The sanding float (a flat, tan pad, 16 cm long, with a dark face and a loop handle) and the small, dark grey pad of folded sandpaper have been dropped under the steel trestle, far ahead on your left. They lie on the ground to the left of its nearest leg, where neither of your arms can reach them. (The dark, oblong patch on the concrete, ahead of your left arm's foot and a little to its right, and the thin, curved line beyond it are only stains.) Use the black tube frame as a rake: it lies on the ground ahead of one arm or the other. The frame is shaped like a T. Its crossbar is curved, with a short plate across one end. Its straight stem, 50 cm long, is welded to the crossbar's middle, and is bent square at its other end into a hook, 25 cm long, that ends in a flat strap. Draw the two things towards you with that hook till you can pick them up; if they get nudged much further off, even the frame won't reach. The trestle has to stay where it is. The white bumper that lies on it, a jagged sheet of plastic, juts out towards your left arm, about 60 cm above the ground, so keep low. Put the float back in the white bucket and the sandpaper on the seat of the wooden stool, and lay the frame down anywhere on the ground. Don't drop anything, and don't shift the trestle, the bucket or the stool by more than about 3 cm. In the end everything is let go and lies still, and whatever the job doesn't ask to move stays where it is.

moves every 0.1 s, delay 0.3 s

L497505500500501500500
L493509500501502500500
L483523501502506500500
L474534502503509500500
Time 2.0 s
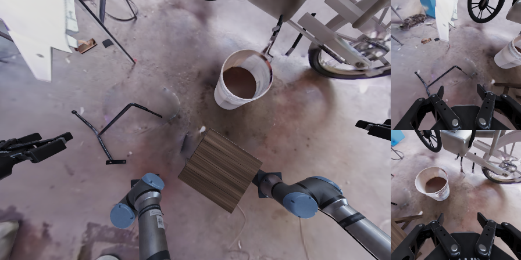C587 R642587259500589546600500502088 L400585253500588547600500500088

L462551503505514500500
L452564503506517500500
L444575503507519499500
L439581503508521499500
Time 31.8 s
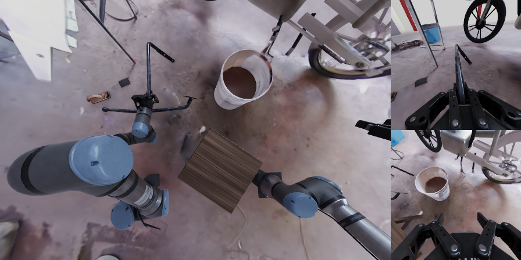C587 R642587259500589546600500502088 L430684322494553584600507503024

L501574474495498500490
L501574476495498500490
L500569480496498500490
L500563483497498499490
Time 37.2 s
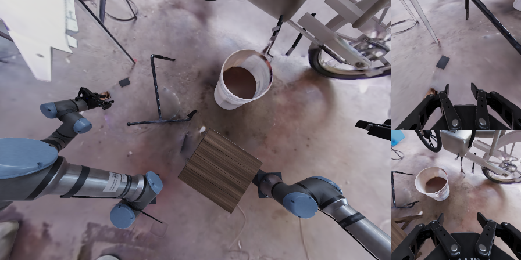C587 R642587259500589546600500502088 L342702320528586543572511432062

L397497513488526505500
L404498512489524505500
L424510510491520504500
L441521510492517503500
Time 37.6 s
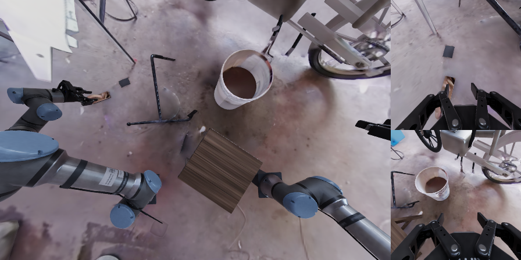C587 R642587259500589546600500502088 L315701325532591527554506416062

L466530508495512502500
L484536507497507501500
L496532505498504501500
L502526504
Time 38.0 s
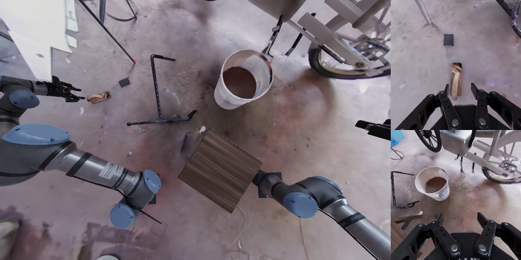C587 R642587259500589546600500502088 L297704328532594515540501408062

L503518503
L502510502
L501506501
L500503501
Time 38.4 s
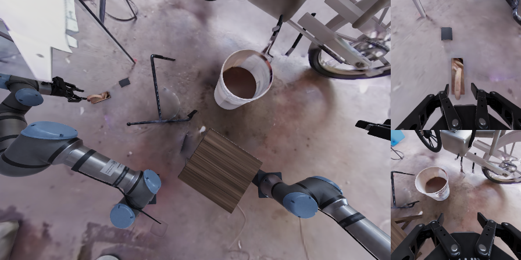C587 R642587259500589546600500502088 L296711329532594512537499407062

hold
hold
hold
hold
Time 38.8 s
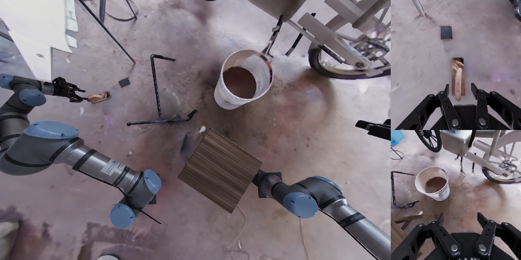C587 R642587259500589546600500502088 L297712329532594512536499407062

hold
L501503501500501500487
L503506501500502500487
L504510502500503500487
L506512503500504500490
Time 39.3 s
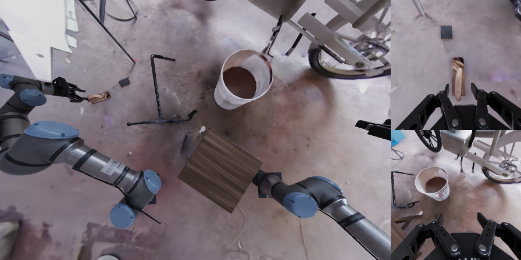C587 R642587259500589546600500502088 L297712329532594512536499407062

L505510502500504500500
L505511503500504500500
L505511503500504500500
L504509502
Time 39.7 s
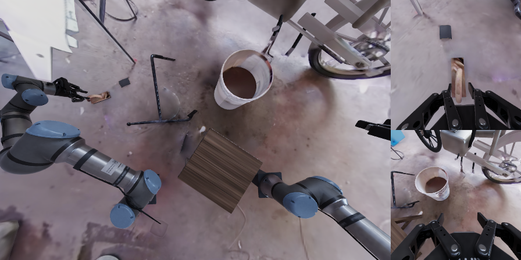C587 R642587259500589546600500502088 L298715330532594511534499406049

L504510502
L504511502
L504510501
L504511501
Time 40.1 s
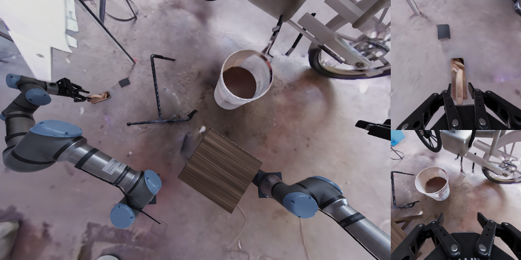C587 R642587259500589546600500502088 L299717330532594510531499405049

L504512501
L504511500
L505512501
L505513501
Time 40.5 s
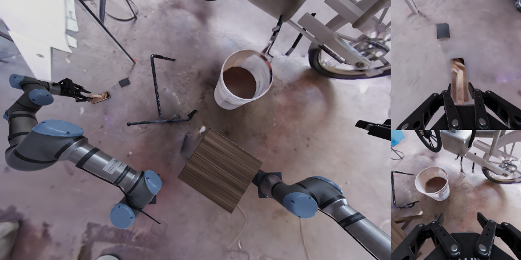C587 R642587259500589546600500502088 L300719331532594510531499405049

L504510501
L504510501
L504510501
L503508500500500500460
